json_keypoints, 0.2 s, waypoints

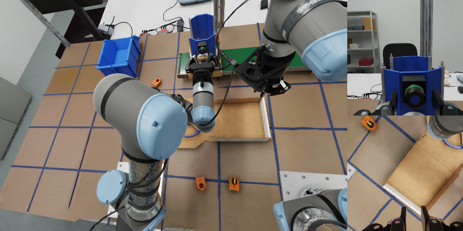R 317 -132 338, 0 0 -100, 75 66 0, 22. L 548 59 283, 100 4 0, 4 -100 0, 48. Camera -2 2 859, 40 24 -89, 9 -97 -22
{"right": {"points": [316.8, -131.5, 458.1, 301.3, -145.3, 338.1, 332.8, -117.8, 338.1]}, "left": {"points": [428.3, 54.3, 283.7, 549.5, 24.7, 283.2, 546.9, 93.0, 283.3]}}

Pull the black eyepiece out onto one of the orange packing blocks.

{"right": {"points": [316.8, -131.5, 458.2, 301.2, -145.3, 338.2, 332.8, -117.7, 338.2]}, "left": {"points": [432.5, 54.3, 283.5, 552.9, 44.8, 283.2, 551.9, 72.8, 283.3]}}
